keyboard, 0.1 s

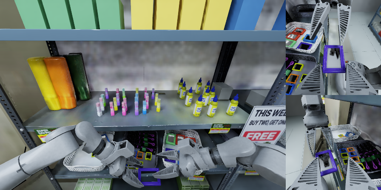R 72 531 331, -78 59 24, 29 0 96, 87. L -10 571 309, 63 78 1, 1 1 -100, 73. Base. Camera 749, 0 45 89, 100 0 0

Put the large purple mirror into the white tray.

R> r1 L> x11
